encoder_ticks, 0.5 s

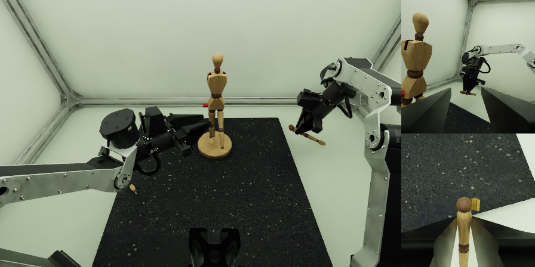R joints -9 133 122 -78 -20 -82, 460 -302 98, 4 33 -94, 96 -28 -5, 16. L joints -26 84 36 51 33 -13, 322 22 263, 50 -86 5, -85 -48 21, 39. Camera -44 9 591, 70 4 -71, 3 -100 -3
1951,3563,3438,1162,1821,1115,16,1749,2999,2454,2631,2418,1896,39

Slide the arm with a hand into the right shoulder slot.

1989,3430,3273,1198,1676,1155,0,1587,3004,2276,2816,2218,1830,38
